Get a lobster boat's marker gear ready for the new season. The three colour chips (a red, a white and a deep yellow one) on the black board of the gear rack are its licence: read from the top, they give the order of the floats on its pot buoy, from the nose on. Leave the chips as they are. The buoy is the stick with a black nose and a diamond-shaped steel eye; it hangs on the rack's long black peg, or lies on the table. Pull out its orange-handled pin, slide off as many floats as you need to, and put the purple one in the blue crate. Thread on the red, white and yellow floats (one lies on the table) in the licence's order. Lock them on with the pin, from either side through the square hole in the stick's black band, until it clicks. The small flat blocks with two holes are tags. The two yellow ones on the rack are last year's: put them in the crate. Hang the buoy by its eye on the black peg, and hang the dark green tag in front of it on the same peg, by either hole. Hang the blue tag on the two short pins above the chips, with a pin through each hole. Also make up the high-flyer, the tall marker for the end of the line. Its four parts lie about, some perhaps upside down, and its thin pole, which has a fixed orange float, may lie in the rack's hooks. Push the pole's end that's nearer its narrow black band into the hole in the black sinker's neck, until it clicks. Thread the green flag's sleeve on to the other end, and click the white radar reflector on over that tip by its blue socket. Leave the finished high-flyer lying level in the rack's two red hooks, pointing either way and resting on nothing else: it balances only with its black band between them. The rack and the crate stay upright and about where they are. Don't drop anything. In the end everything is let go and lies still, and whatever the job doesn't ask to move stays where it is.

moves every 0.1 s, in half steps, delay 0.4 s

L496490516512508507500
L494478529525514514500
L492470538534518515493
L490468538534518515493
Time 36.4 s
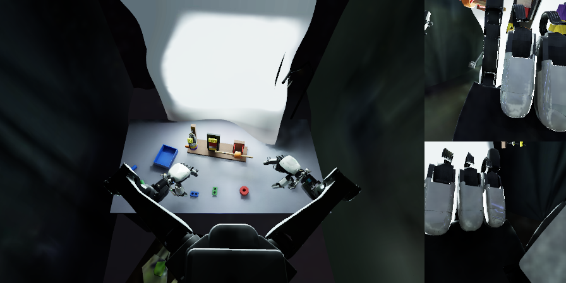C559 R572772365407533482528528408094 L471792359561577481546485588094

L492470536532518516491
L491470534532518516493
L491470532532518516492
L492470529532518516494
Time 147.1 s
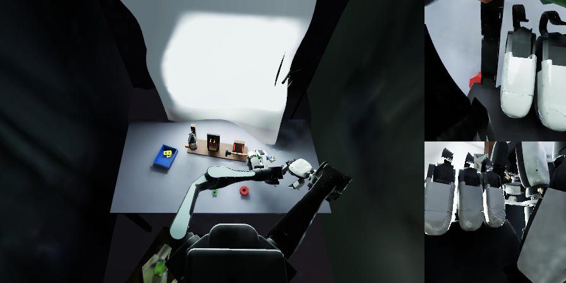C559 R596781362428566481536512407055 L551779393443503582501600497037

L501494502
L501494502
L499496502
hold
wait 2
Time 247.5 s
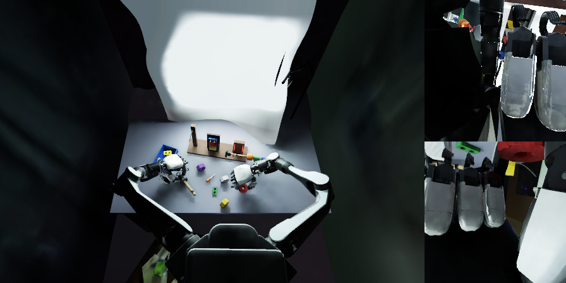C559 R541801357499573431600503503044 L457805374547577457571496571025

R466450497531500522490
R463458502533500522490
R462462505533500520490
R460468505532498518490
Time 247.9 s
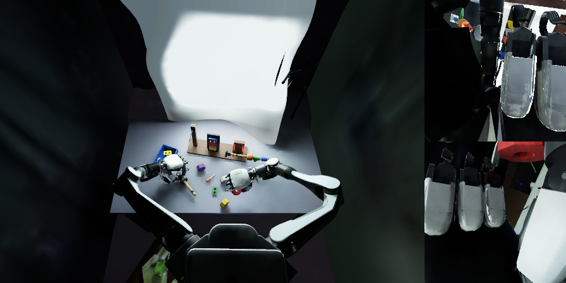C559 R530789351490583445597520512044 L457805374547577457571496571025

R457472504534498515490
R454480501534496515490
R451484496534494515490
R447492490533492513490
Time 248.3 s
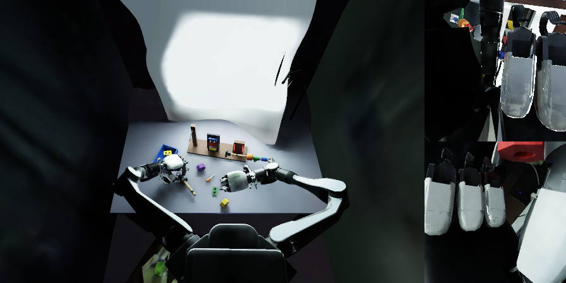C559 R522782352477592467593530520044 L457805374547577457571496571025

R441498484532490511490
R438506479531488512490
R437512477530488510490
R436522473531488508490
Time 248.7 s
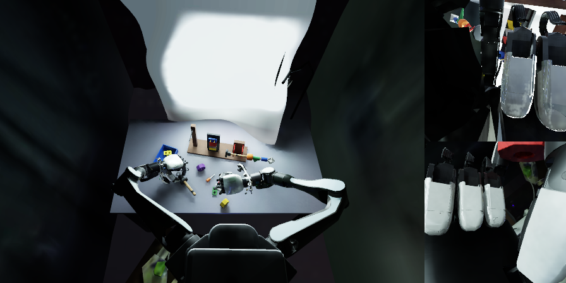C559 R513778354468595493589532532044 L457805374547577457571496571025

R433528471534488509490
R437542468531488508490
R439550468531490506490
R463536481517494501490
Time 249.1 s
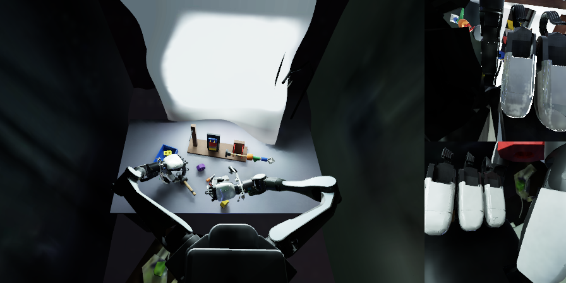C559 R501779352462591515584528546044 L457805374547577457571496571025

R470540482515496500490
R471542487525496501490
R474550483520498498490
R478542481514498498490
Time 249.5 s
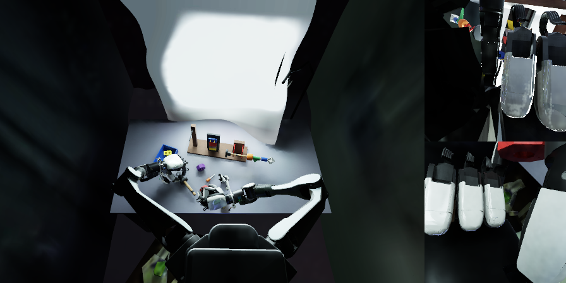C559 R490786347456584533580518558044 L457805374547577457571496571025

R483532486510498499490
R490528493510498499490
R494524495508500498490
R495518497506500498490
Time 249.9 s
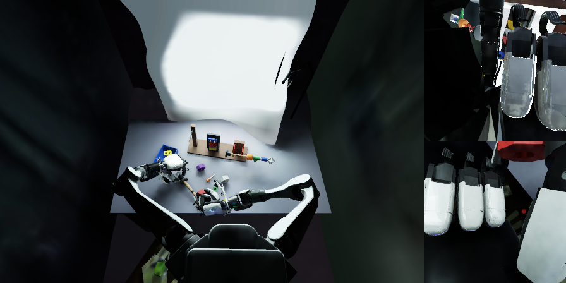C559 R485794345456577546578508562044 L457805374547577457571496571025

R495514497506500498490
R497514497506500500490
R497514497506500500490
R497514497
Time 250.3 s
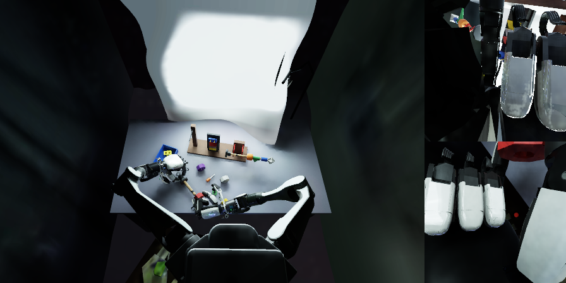C559 R483799343456574551578503563044 L457805374547577457571496571025

R498508501
hold
R503500503
R503500503
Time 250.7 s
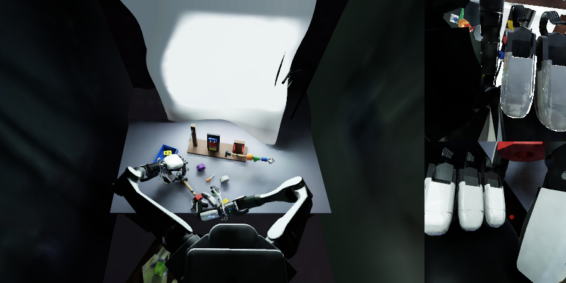C559 R482802342456572554577500563044 L457805374547577457571496571025

R503500503
R503498503
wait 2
R498504509502496499490
R496510516502494501490
R496508516
R491502511
R488500508
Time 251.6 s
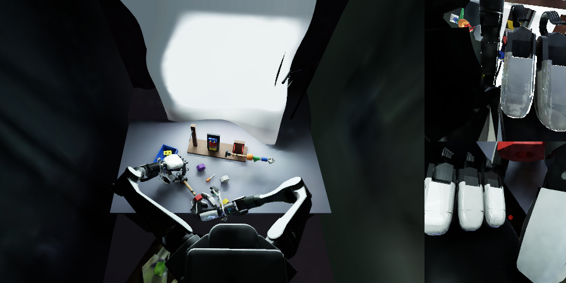C559 R482803342456572553577500563044 L457805374547577457571496571025

R488498503
R490498507
R488498510
R487498512
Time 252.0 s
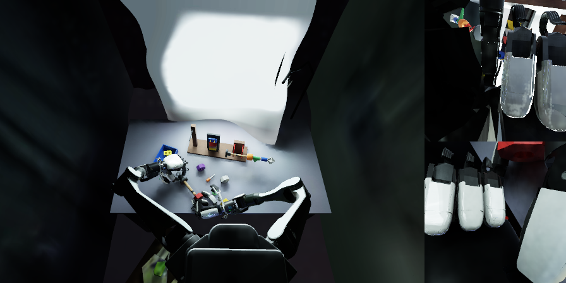C559 R482805345456572554576499565044 L457805374547577457571496571025

R489498512
R492498509
R495498506
hold
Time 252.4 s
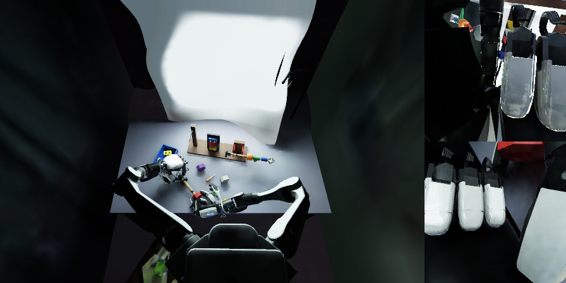C559 R480805346455572553576499565044 L457805374547577457571496571025

hold
hold
hold
hold
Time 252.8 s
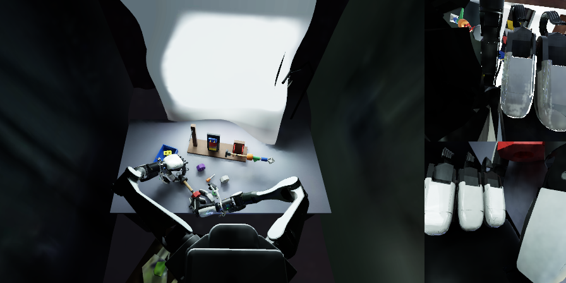C559 R479804347455571553576500565044 L457805374547577457571496571025

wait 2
R491500511498498499490
R481502522498496499490
R469498538
R463500544
R461498545
R466498539
R474500526
R479500521
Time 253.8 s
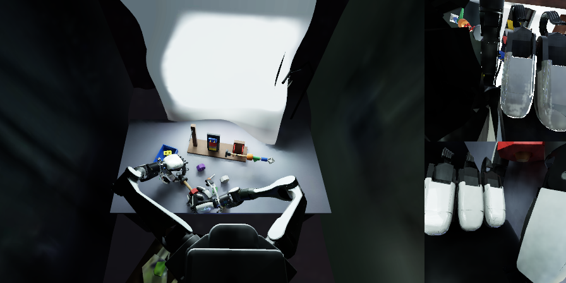C559 R475804353454573551575500566044 L457805374547577457571496571025

R480500518
R482498518
R486500515
R489500512
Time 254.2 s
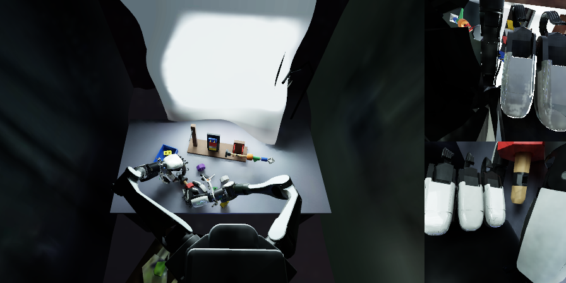C559 R469805360455573552575500566044 L457805374547577457571496571025

R492500509
R492498509
R490500509
R490498509
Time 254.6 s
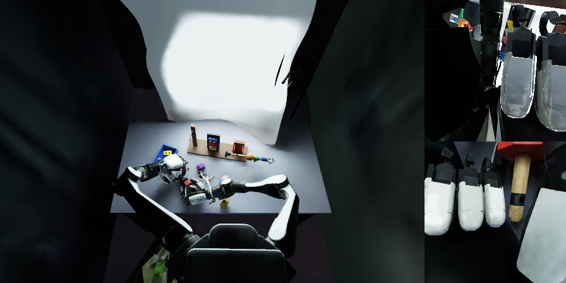C559 R466805363455572552575500566044 L457805374547577457571496571025

R493500506
hold
R498498501500500500520
R500498500500500500520
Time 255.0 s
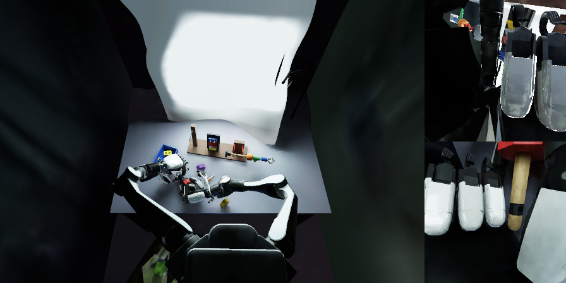C559 R465805365455572552575500566044 L456805374547577457571496571025

R500498500502500499511
R501500502502500499508
R501500502500500500507
R501500502500500500506
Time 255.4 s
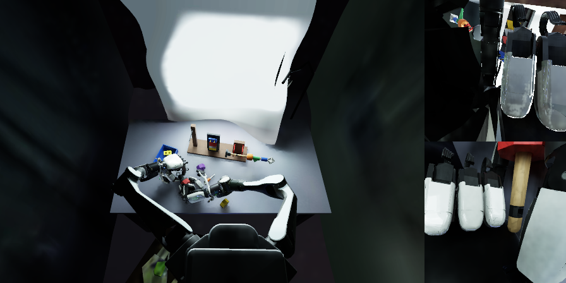C559 R464805365454572551575500566047 L456805374547577457571496571025

R500498500500500500505
R500498500500500500505
R500500500500500500505
hold
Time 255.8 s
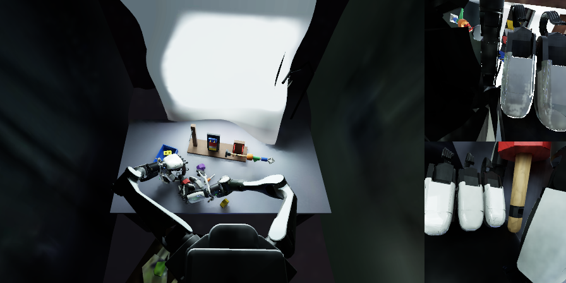C559 R464805365454572552575500567052 L456805374547577457571496571025

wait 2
R505474496
R510448491
R522440491498500499500
R536452494493502498500
R559464502490504495505
R572470504487506491505
R564474506491506490505
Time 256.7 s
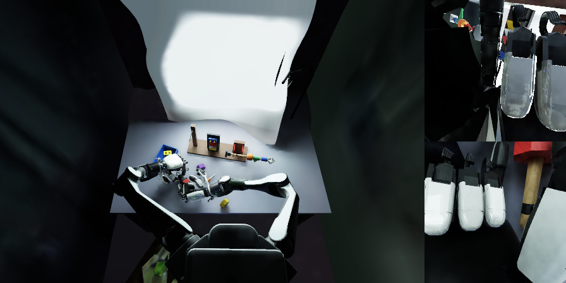C559 R464798364454573551575500566053 L456805374547577457571496571025

R567478510491506492505
R576482509491506490505
R584484509489506491505
R559488508494504493505
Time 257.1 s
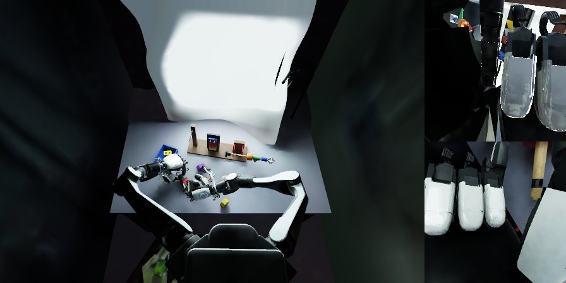C559 R474791363458578546577503564053 L456805374547577457571496571025

R559488510494506493506
R565484508491506490506
R571482508491506490505
R567496516491510490505
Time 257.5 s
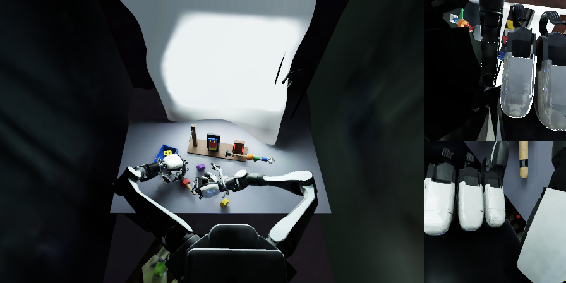C559 R486787365465584542579503561054 L456805374547577457571496571025

R563512515486512487505
R558530514484514488505
R553536512485512490505
R548538509485512490505
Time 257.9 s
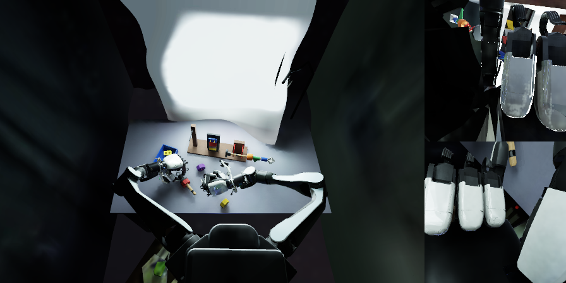C559 R497785367471588537582503557055 L456805374547577457571496571025

R533524507492508494505
R524520505494506495505
R523522502492506494505
R525522501492506494500
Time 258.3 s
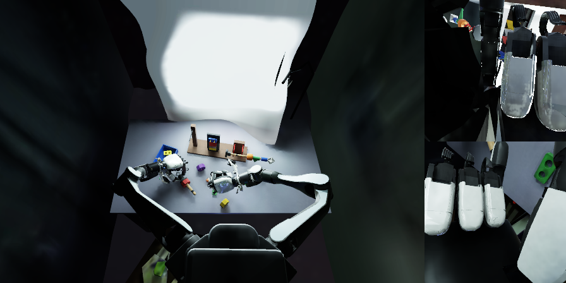C559 R507789369480593530587502549056 L456805374547577457571496571025

R523520502493504496500
R520518503495504497500
R517516501495504497500
R516514499495504497500
